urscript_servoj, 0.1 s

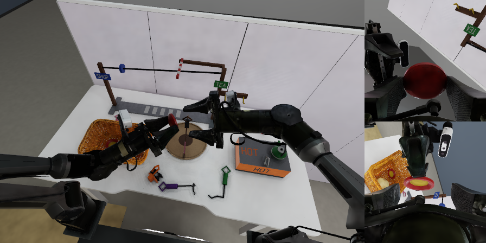R joints 25 75 -60 74 60 15, 213 -9 372, 5 95 -31, 30 28 91, 76. L joints -53 64 -17 -4 -52 -21, 216 51 339, 65 -74 16, 73 55 -41, 59. Camera -95 -26 758, 62 8 -78, 17 -98 3
servoj([0.4393, 1.3028, -1.0508, 1.2916, 1.0453, 0.2572]) # right
rq_move(60) # right
servoj([-0.9262, 1.1128, -0.2937, -0.0670, -0.9147, -0.3658]) # left
rq_move(105) # left

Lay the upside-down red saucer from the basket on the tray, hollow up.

servoj([0.4362, 1.3040, -1.0531, 1.2914, 1.0538, 0.2559]) # right
rq_move(59) # right
servoj([-0.9496, 1.0928, -0.2875, -0.0808, -0.9386, -0.3563]) # left
rq_move(210) # left
